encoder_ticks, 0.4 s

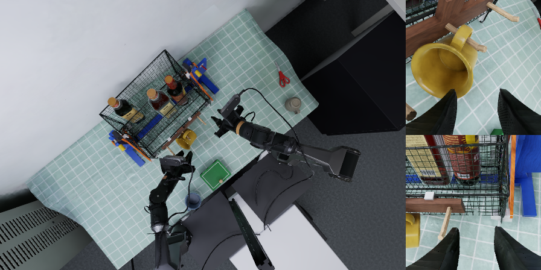R joints 30 67 -50 -21 34 37, 304 -154 217, 66 20 -73, 18 -98 -11, 31. L joints -26 81 -44 -73 36 59, 263 39 167, 28 -72 -63, -59 -65 48, 35. Camera 252 -44 1085, 3 -2 -100, -63 -78 0
2393,2815,1484,1807,2434,2468,31,1757,2974,1550,1214,2456,2724,35

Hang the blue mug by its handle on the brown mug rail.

2627,2948,1460,1684,2388,2670,30,1908,2808,1541,1488,2490,2488,60
